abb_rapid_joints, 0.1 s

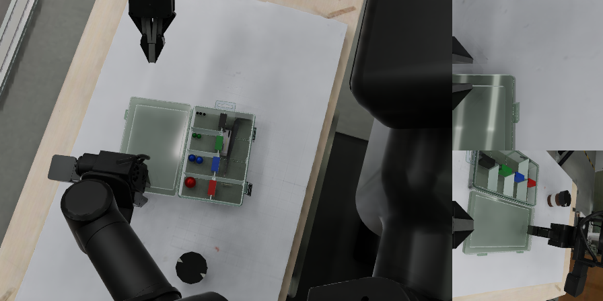R joints -36 -26 38 -45 -1 -24 81, 434 -145 139, -18 77 -61, 97 23 0, 0. L joints -44 21 -67 -57 123 46 64, 389 108 37, -11 -1 -99, 13 -99 0, 23. Camera 176 216 1103, 7 -22 -97, -96 -29 0
T_ROB_R: MoveAbsJ [-35.8,-25.8,37.7,-44.9,-1.4,-24.0,80.5], vmax, fine, tool0;
T_ROB_R: g_MoveTo 0.0;
T_ROB_L: MoveAbsJ [-44.1,20.8,-66.5,-57.2,123.3,45.8,64.4], vmax, fine, tool0;
T_ROB_L: g_MoveTo 23.2;

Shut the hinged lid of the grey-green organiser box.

T_ROB_L: MoveAbsJ [-44.1,20.5,-66.7,-57.0,123.3,45.9,64.3], vmax, fine, tool0;
T_ROB_L: g_MoveTo 24.0;
